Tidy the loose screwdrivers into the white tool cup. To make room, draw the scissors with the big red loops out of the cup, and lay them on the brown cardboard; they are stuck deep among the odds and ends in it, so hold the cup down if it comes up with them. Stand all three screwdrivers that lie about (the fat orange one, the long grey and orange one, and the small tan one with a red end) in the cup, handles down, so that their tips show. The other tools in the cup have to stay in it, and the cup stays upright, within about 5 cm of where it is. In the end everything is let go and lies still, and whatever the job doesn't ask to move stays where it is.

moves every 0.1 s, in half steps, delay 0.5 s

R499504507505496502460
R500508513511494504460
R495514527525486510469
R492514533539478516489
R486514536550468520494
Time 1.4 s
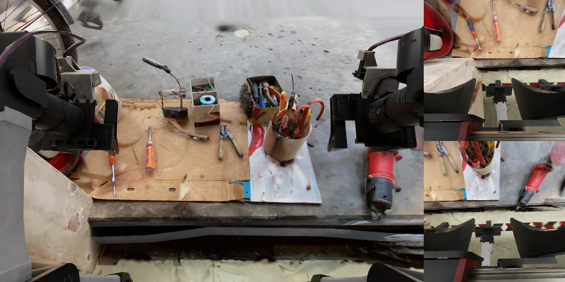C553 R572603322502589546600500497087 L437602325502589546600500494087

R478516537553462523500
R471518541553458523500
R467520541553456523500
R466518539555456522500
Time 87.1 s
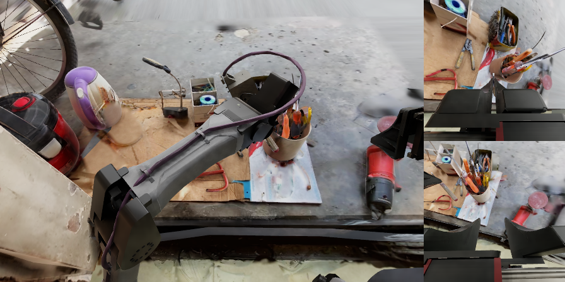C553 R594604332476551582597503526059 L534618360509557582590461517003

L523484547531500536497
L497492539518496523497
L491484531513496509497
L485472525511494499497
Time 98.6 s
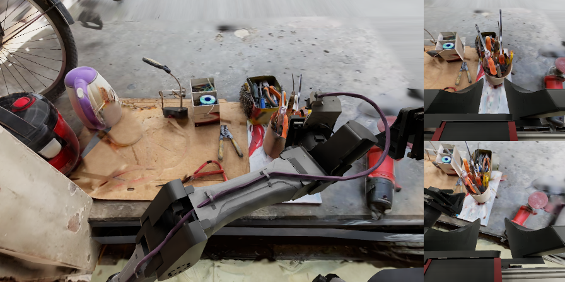C553 R594604332476551582597503526059 L557617351505526596600500495050

L500466491504500494500
L500466491504500494500
L500466491504500494500
L500466491504500494500
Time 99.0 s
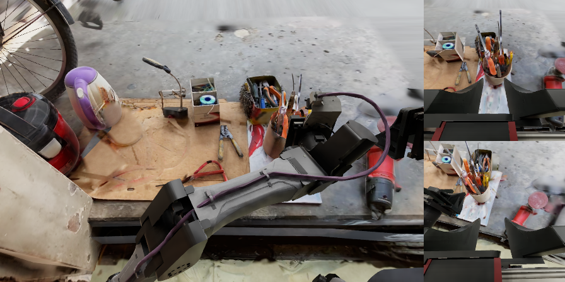C553 R594604332476551582597503526059 L557616351505526596600500495050

L499466494505500493500
L498470496504498494500
L500480500
L501490502
L504490503
L505490502
L505490502
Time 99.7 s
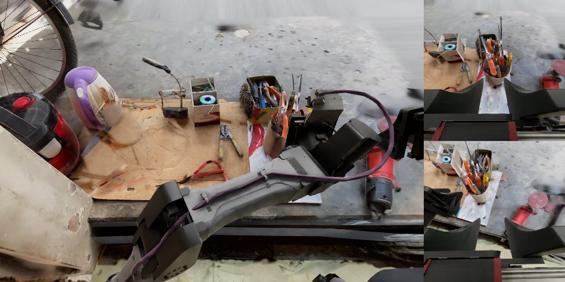C553 R594604332476551582597503526059 L557613349505525597600499495050

done
